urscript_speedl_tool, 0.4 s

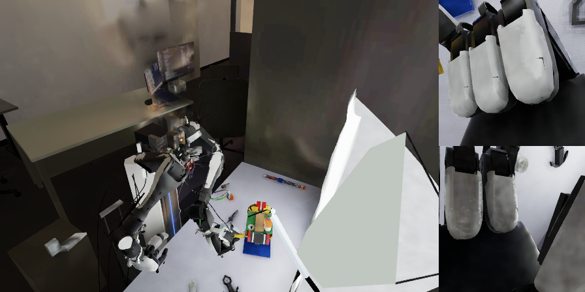R -225 901 686, 77 19 61, 4 -97 25, 53, tips 32 114 77, 35 35 82, 22 77 10, 38 76 -3, 52 74 -17. L 85 948 764, 78 23 58, -6 95 -30, 15, tips 33 -89 73, 34 -47 74, 21 -71 12, 35 -70 -1, 51 -70 -13. Camera 1092, 0 53 85, 100 0 0

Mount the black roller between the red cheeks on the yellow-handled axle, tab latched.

speedl(in_tool([0.000, 0.000, 0.000, 0.00, 0.00, 0.00]), a=5) # right
rq_move(96) # right
set_thumb([0.000, 0.000, 0.000]) # right
set_index([0.000, 0.000, 0.000]) # right
set_middle([0.000, 0.000, 0.000]) # right
set_ring([0.000, 0.000, 0.000]) # right
set_little([0.000, 0.000, 0.000]) # right
speedl(in_tool([0.006, 0.000, 0.004, 0.00, 0.00, 0.00]), a=5) # left
rq_move(255) # left
set_thumb([0.000, 0.000, 0.000]) # left
set_index([0.000, 0.000, 0.000]) # left
set_middle([0.000, 0.000, 0.000]) # left
set_ring([0.000, 0.000, 0.000]) # left
set_little([0.000, 0.000, 0.000]) # left
